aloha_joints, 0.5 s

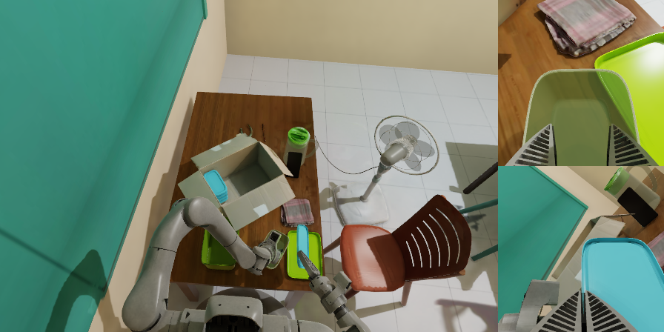R joints -100 4 41 -134 56 -50 47, 336 -230 203, 84 54 -12, 23 -54 -81, 1. L joints -52 -6 138 -115 -150 -26 46, 415 -132 46, 46 -23 -86, -45 -89 0, 61. Camera -80 -32 1420, 57 3 -82, 7 -100 1
[-0.910, -0.100, 2.417, -2.012, -2.616, -0.450, 0.797, 0.51, -1.737, 0.073, 0.717, -2.336, 0.969, -0.877, 0.826, 0.01]

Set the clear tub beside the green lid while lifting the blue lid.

[-0.886, -0.114, 2.429, -1.991, -2.610, -0.457, 0.795, 0.60, -1.724, 0.078, 0.722, -2.262, 1.036, -0.905, 0.880, 0.00]
